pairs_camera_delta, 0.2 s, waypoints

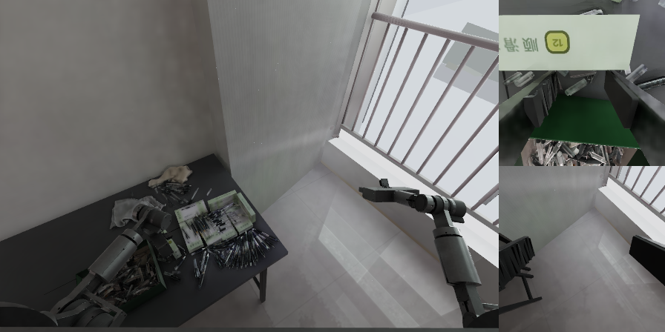R 532 101 1021, 0 -4 100, 100 -1 0, 96. L -365 368 1035, 4 70 71, 65 52 -55, 45. Base. Camera 1055, -3 -70 -72

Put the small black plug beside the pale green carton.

L: position x=-3 y=-7 z=-10 rotation rx=+0.4 ry=+0.0 rz=-0.1 grip=-5 | base forward=+0 left=+0 turn_left=+0.0
